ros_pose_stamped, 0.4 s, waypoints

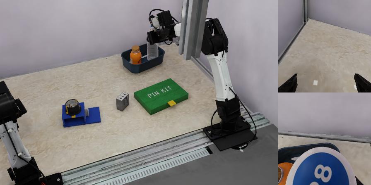R 598 -311 151, 81 9 -58, 12 -99 0, 60. L 384 451 82, 92 -1 -40, 9 -97 24, 94. Camera -643 245 909, 72 -27 -64, -36 -93 -1
right_pose: {position: {x: 0.5976, y: -0.3108, z: 0.1510}, orientation: {x: -0.888, y: -0.053, z: -0.457, w: 0.024}}
right_gripper: {position: 0.0603}
left_pose: {position: {x: 0.3836, y: 0.4507, z: 0.0820}, orientation: {x: 0.830, y: 0.107, z: 0.543, w: 0.076}}
left_gripper: {position: 0.0938}

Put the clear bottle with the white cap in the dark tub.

right_pose: {position: {x: 0.6013, y: -0.3081, z: 0.1381}, orientation: {x: -0.885, y: -0.064, z: -0.461, w: 0.032}}
right_gripper: {position: 0.0547}
left_pose: {position: {x: 0.3836, y: 0.4507, z: 0.0820}, orientation: {x: 0.829, y: 0.106, z: 0.543, w: 0.076}}
